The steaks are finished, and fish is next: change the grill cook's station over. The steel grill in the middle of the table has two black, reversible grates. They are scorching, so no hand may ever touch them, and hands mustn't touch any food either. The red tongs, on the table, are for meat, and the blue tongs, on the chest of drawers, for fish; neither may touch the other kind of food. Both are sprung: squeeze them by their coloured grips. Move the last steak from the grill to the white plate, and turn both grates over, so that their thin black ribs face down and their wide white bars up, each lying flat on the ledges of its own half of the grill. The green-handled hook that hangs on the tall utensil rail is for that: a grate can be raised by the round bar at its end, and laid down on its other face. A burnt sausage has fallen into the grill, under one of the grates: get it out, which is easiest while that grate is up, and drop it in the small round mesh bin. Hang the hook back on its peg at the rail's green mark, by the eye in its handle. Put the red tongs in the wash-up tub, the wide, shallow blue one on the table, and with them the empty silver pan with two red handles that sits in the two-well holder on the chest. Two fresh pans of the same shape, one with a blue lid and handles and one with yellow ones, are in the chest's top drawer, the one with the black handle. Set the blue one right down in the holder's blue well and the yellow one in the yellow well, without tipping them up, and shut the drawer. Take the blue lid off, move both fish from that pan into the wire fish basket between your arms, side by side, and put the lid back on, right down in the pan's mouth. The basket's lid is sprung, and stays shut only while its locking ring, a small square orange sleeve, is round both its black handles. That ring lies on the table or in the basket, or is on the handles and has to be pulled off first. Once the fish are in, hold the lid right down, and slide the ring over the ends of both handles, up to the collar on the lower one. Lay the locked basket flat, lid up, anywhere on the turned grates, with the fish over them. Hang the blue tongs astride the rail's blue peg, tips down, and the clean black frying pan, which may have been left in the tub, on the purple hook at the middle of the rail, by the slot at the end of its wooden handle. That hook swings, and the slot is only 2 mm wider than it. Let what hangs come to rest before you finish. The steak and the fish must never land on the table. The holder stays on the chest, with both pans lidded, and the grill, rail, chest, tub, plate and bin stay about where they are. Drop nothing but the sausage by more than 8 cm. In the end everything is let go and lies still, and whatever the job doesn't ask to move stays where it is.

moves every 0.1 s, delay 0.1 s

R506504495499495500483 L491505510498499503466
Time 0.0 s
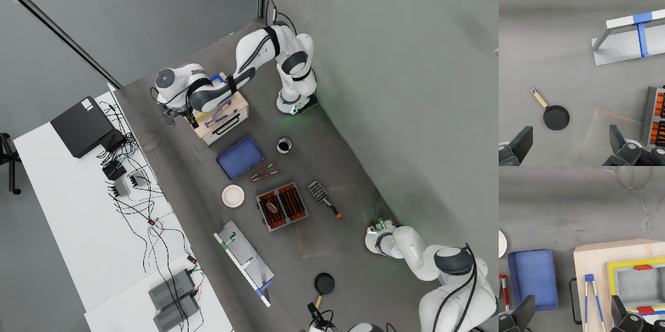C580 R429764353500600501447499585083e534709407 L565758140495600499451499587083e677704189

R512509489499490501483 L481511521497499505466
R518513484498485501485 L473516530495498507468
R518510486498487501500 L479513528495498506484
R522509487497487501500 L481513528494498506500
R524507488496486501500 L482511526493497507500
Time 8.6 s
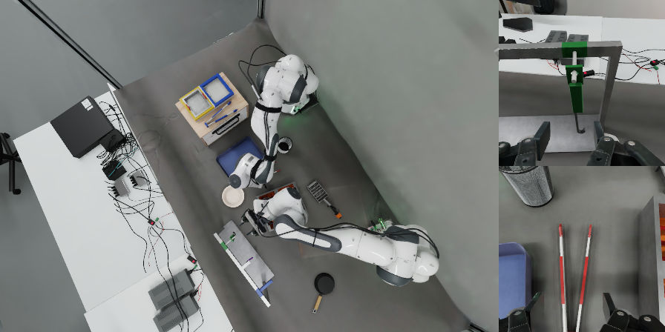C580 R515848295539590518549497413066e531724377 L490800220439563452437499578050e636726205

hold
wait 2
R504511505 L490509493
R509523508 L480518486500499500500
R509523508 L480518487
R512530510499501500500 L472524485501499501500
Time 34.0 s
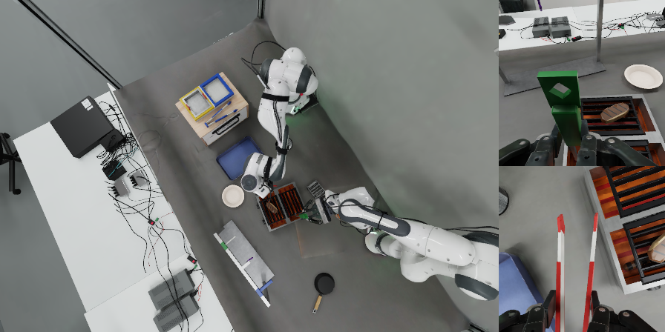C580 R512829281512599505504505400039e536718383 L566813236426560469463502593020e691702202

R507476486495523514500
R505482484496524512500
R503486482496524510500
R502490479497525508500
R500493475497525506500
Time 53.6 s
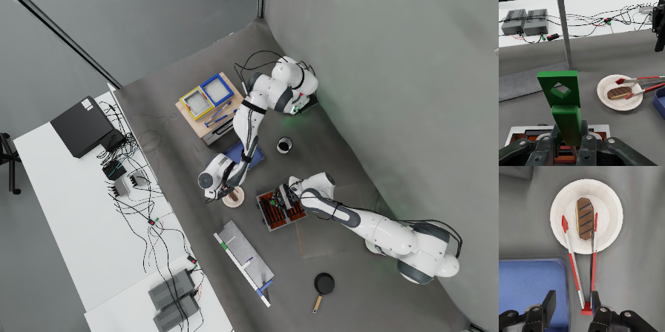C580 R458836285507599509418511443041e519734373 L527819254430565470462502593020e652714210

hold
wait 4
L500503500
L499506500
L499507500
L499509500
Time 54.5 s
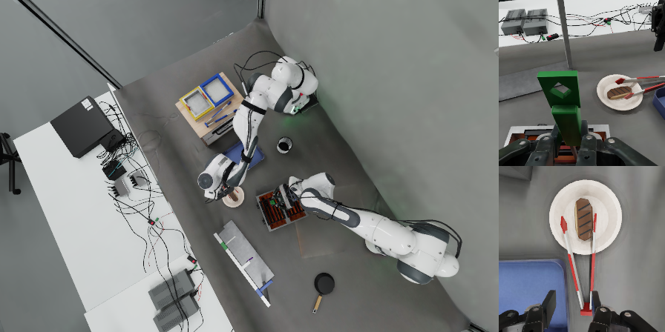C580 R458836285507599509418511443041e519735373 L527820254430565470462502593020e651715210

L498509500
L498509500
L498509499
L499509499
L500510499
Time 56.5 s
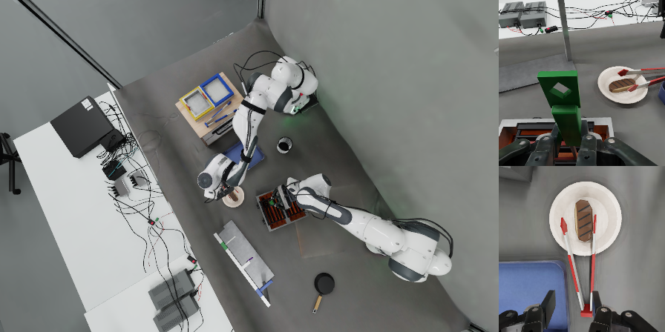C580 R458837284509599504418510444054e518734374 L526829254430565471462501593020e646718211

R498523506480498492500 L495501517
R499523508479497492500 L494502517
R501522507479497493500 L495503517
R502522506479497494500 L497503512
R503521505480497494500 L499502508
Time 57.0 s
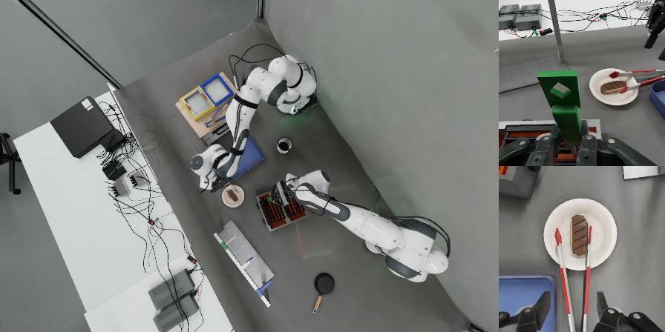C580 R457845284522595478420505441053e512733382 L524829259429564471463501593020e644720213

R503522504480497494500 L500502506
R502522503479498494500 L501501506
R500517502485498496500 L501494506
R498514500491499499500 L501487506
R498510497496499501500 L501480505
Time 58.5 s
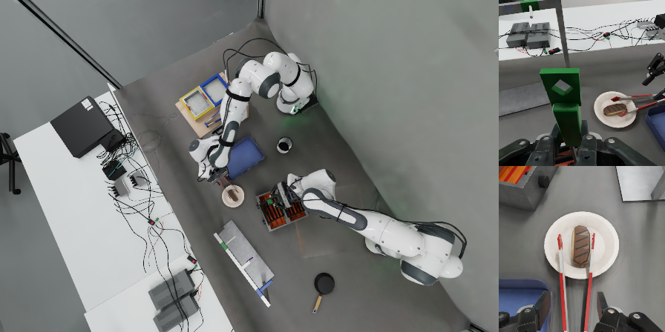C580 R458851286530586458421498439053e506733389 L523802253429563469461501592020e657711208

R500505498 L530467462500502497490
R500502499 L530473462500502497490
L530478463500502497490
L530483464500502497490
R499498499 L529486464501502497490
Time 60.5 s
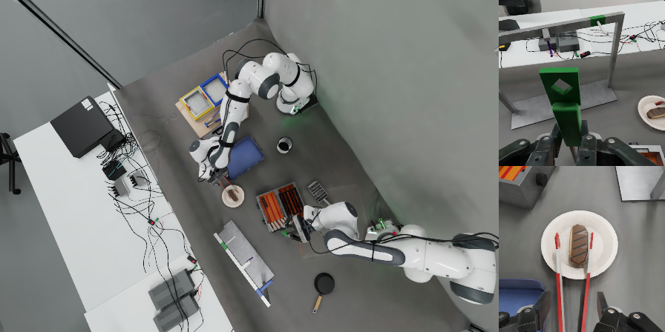C580 R457852285529586458421497439053e506734389 L538792218431565468460502592020e683702200

L513495492500503500490
L512494495500503500490
L511494497500503500490
L511494498500503500490
L511494498500503500490
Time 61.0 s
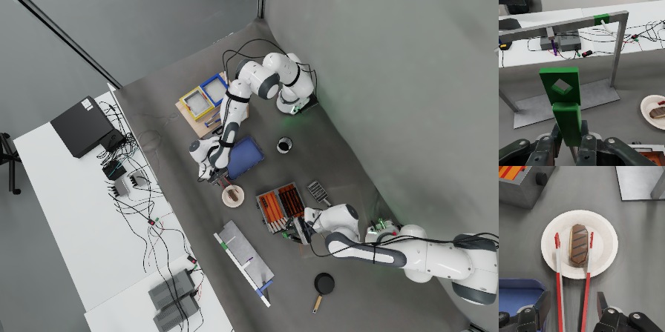C580 R457852285529586458421497439053e506734388 L539792216432566468460502591020e685702200

L511494498500503500490
L510494498500503500490
L510494498500503500490
L510494497
L508495497
L507496498
L507497499
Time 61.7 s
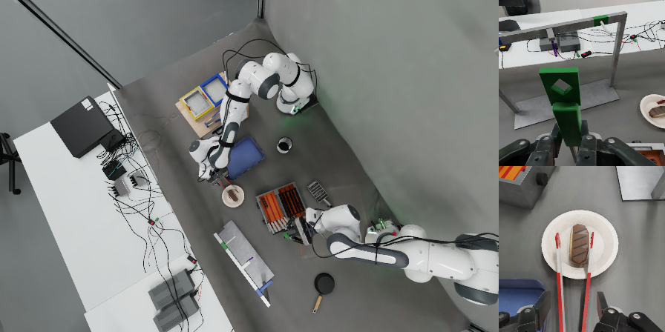C580 R457852285529586458421497439053e506734388 L540792216431565469461502592020e686702200

L507497499
L507497499
L507497499
L507497499
L507497499
L506498499
L505498499
L503499499
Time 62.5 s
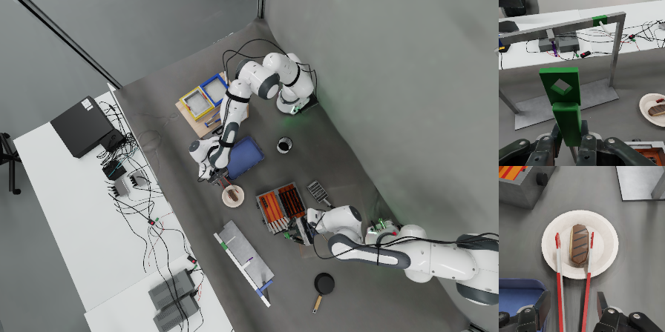C580 R457852285529586458421497439053e506734388 L541791216430565470462503593020e687702200

hold
hold
hold
hold
R500503500
R500506500
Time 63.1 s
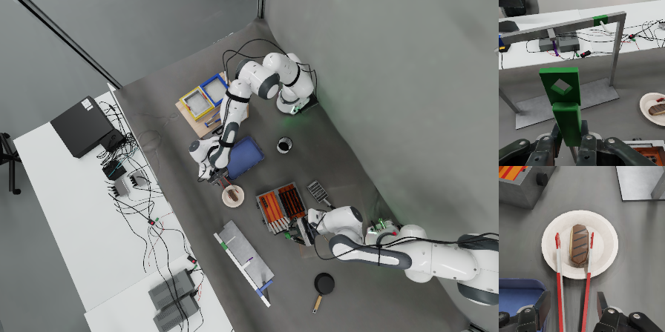C580 R457852285529586458421497439053e506734388 L542791215431565470462502593020e688702200

R500508500
R501511500
R501513500
R501515499
R501517499
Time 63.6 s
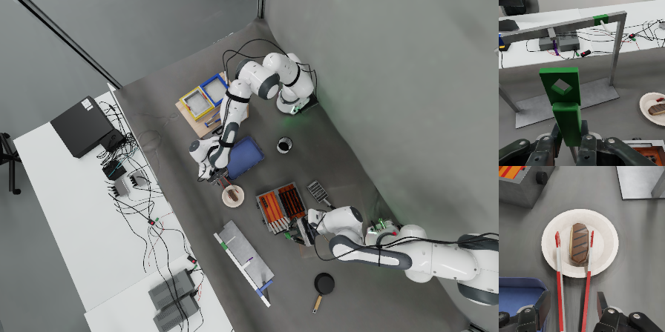C580 R457853286529586458421497439053e506734388 L542791215431566470462502593020e688702200

R501519499
R500518498
R499518497
R498518497
R498517496
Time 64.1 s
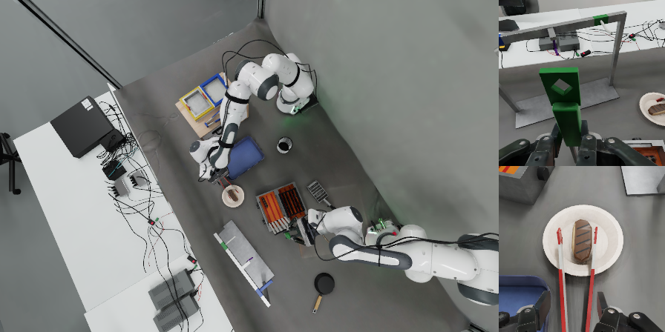C580 R458856287530586459421498438053e505735388 L542791215431566470462502593020e688702200

R498518496
R497519496
R497518496
R497519496
R497519495
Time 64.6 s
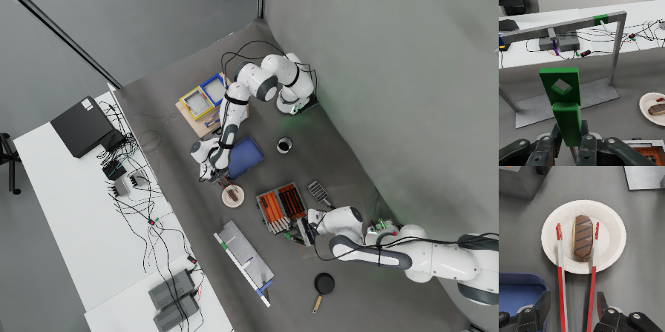C580 R458859287530586459421498439053e504737387 L542791215431566470462502593020e688702200

R497518495
R498519495
R498520495
R497519495
R497517495
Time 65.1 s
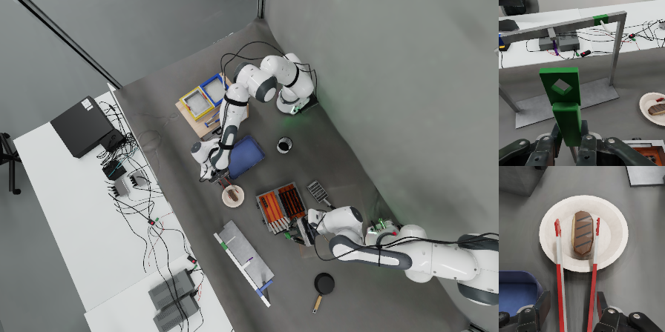C580 R458862287530586459421498439053e504738387 L542791215431566470462502593020e688702200

R496513495
R496511494
R496509494
R496509494
R496509494
R496509494
R496509494
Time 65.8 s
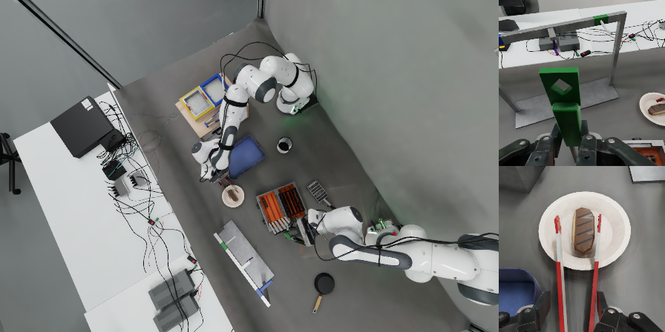C580 R458863287530586459421498439053e503739386 L542791215431566470462502593020e688702200

R497508494
R498506495
R499503496
R499500497
R500498498
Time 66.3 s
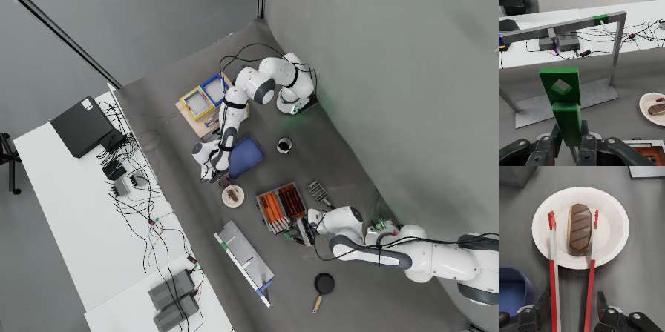C580 R457866286529586458421497439053e502741386 L542791215431566470462502593020e688702200

R500497499
R500497499
R501498500
R501498500
R501498500
R501498500
R501498500
R501498500
R501498500
R501498500
R501498500
R501498500
hold
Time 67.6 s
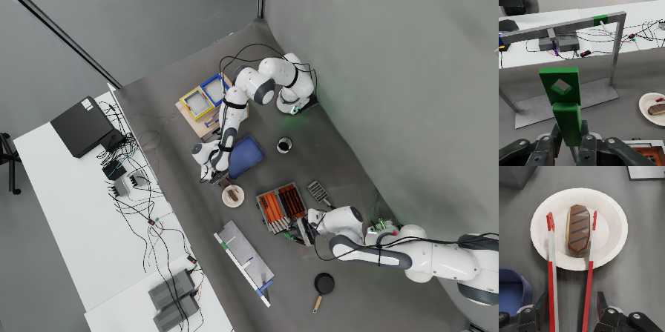C580 R457866285529586458421497439053e502741385 L542791216431566470462502593020e688702200

hold
R500499502
R499499502
R499499502500500499484
R500499501500500499484
R500499501500500499486
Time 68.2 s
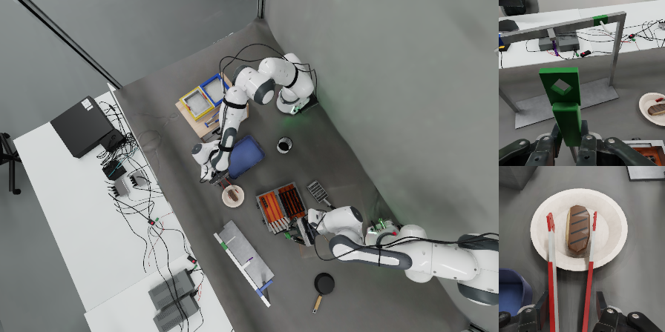C580 R457866285529586458421497439038e502741386 L542791216431566470462502593020e688702200

hold
R502500502
R502500502
R502500502
R502500501
R502500501
R502500501
R502490501
R502480501
R501466501
R500455502
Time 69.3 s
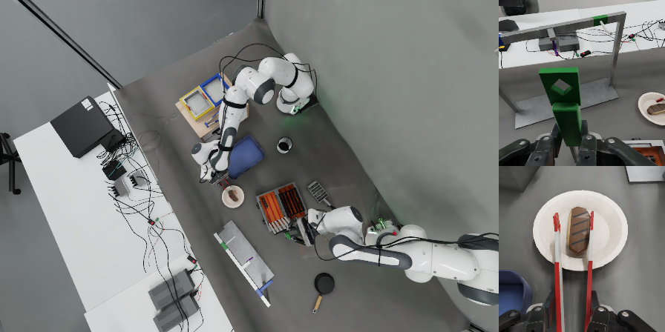C580 R457863285530585457421497438038e503739386 L542791216431566470462502593020e688702200

R503444503502501501500
R506438504503502501500
R518444503509503504494
R530453504515504507494
R541466505521504511495
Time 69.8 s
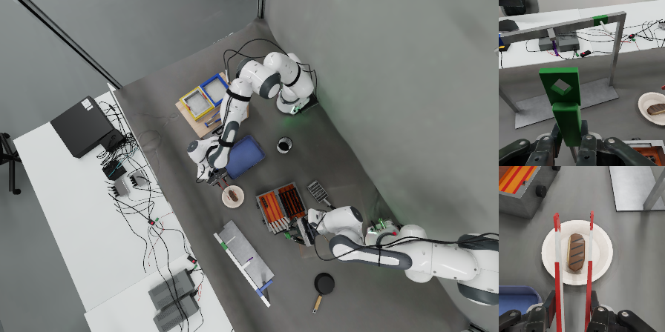C580 R459843282529586458420497439033e510731388 L542791216431566470462502593020e688702200

R546475507525504514500
R535484510521504512500
R532484511520504513500
R528483514521505514500
R519486515518504512500
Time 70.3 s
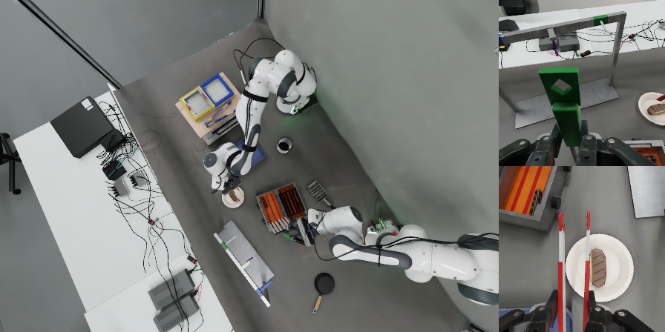C580 R475835279517596479419502442033e523723384 L542791215431566470462502593020e688702200

R523483511519504513500
R525480509521505515500
R517482508518504513500
R521480502517505514500
R522480500518505515500
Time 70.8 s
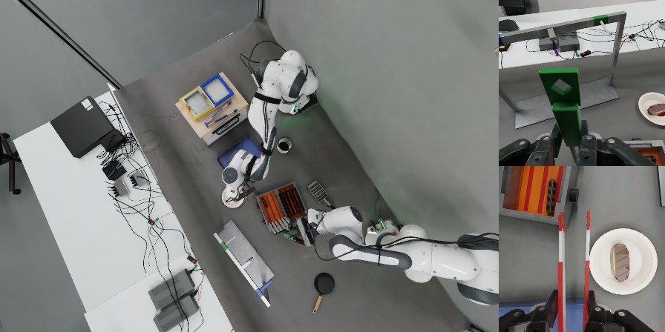C580 R489831280507600500416506446033e531721381 L542791215431566470462502593020e688702200

R512485502514504513500
R516489497512504512500
R517495495512505512500
R519502493511505511500
R519507490508505510500
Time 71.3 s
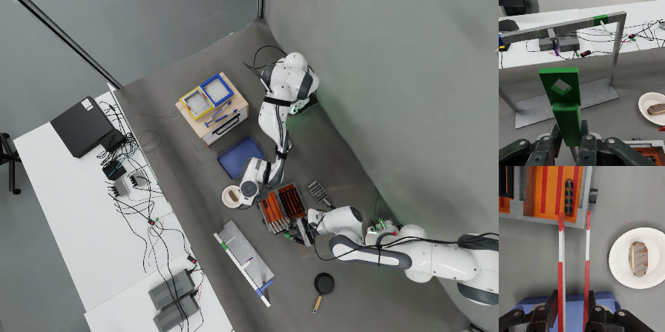C580 R502827279499599515414507450033e537721377 L542791215431566470462502593020e688702200

R515510488506504509500
R502508492504503508500
R497506494503503508500
R495504495503503507500
R496503495503502507500
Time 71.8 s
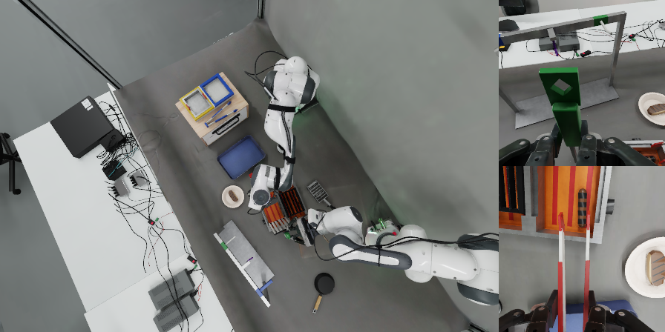C580 R510831277498598519412507453033e539724373 L542791215431566470462502593020e688702200

R497503494502502507500
R498503494502502508500
R497503494502502508500
R497503494502502508500
R496503494502502507500
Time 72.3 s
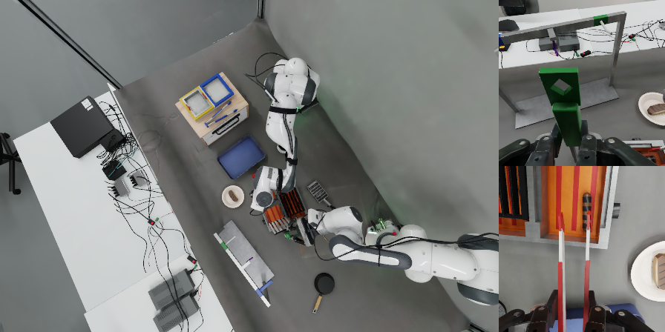C580 R514832276498598520411508454033e540724371 L542791215431566470462502593020e688702200

R493502495502501507500
R491501496502501507500
R489499497501501507500
R488499497501501507500
R488498497501501507500
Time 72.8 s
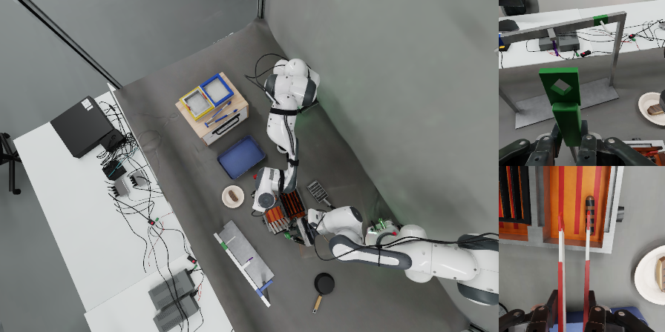C580 R515833275498598521411508455033e540725371 L542791215431566470462502593020e688702200

R488498497501501507500
R488498497501501507500
R488498497501501507500
R488499498501501507500
R490499498501501506500
R494500498501500504500
R495500499501500503500
R495500499501500503500
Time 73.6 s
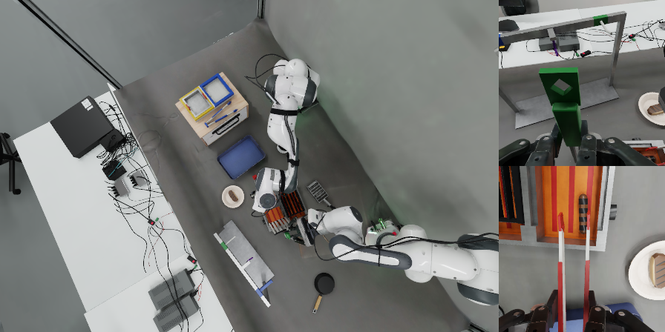C580 R514833274494598521411504455033e540725370 L542791215431566470462502593020e688702200

R495500500501500503500
R495500500
R495500500
R495500500
R495500500
R496500500
R498500500
hold
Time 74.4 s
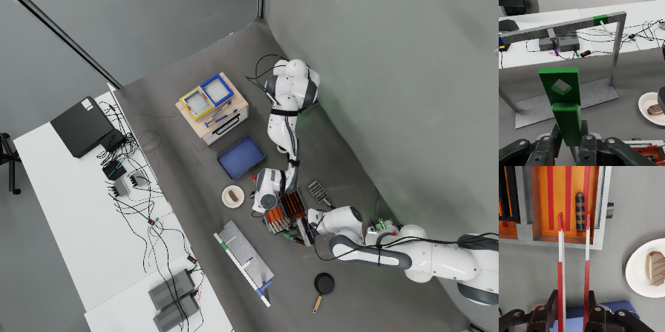C580 R512833274492597522411502455033e541726370 L542791215431566470462502593020e688702200

hold
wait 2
R503509497502502502500
R506518494505503504500
R507522492505503504500
R507524490504502503500
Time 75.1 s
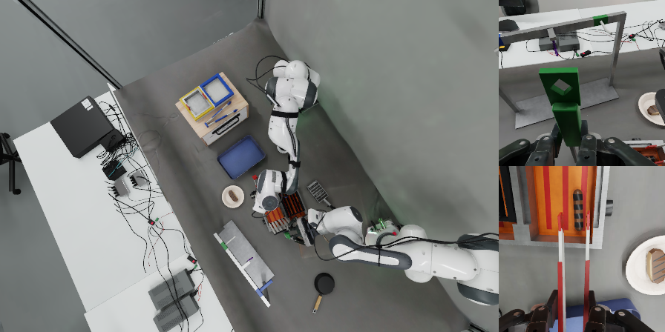C580 R513835274489596525409501458033e541728367 L542791215431566470462502593020e688702200

R504521491
R500517493
R499513495
R499512496
R500511496
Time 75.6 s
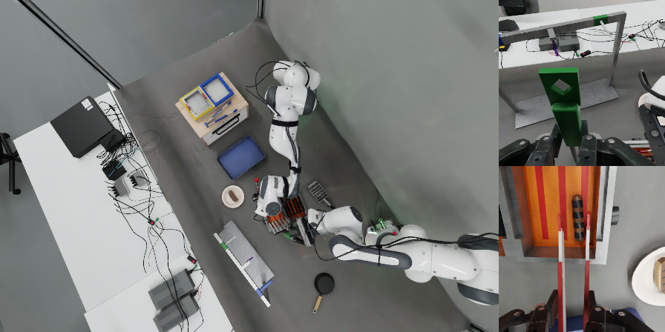C580 R515843272488595528409501459033e541733362 L542791215431566470462502593020e688702200

R501511495
R501510494
R501510494
R501510494
R500510494
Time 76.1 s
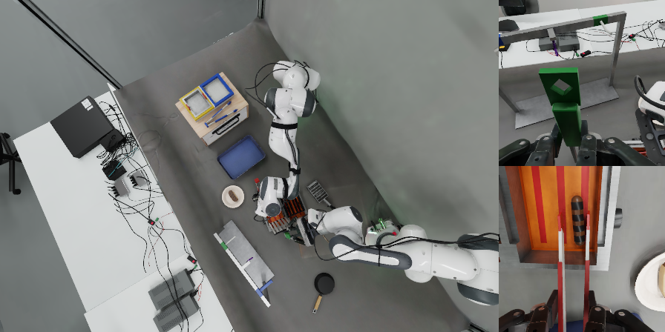C580 R515846272488595529409501459033e541735361 L542791215431566470462502593020e688702200

R500508494
R500506495
R499504496498500500467
R499503497498500500467
R499503498498500500468
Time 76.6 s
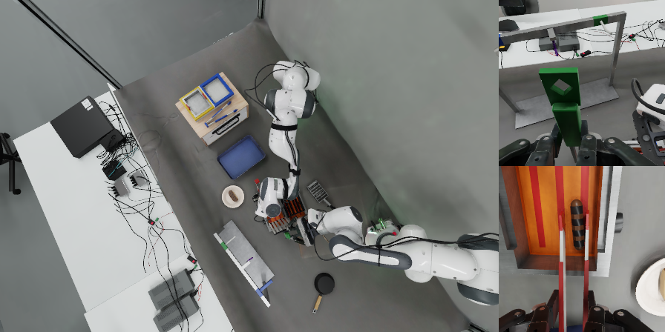C580 R515847271488595528409501459025e541736360 L542791215431566470462502593020e688702200

R499503498498499500474
R500503498498499500474
R500503498499499500474
R500503498
R500503498
R500503498
R500503498
R500503498
R500503498
R500503498
R500502499
R500502500
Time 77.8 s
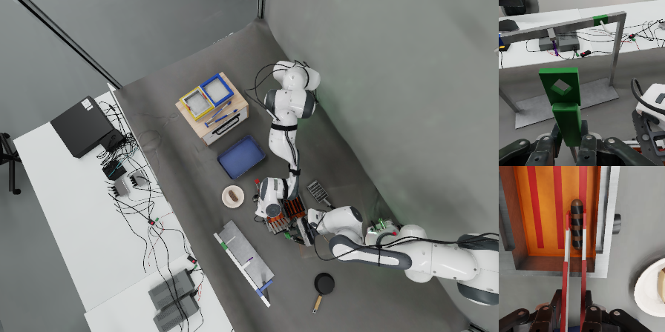C580 R515848270488595527409500458026e541736360 L542791215431566470462502593020e688702200

hold
hold
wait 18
R501485501
R501471501
R501458501
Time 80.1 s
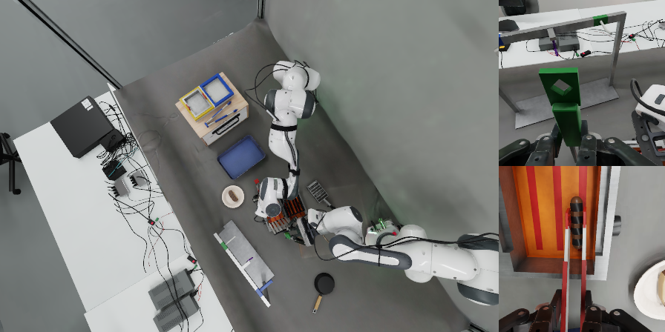C580 R515848270488596527409500458026e541735361 L542791215431566470462502593020e688702200

R501447501
R502441500
R503441499
R507447507500502498490
R511453515500502498490
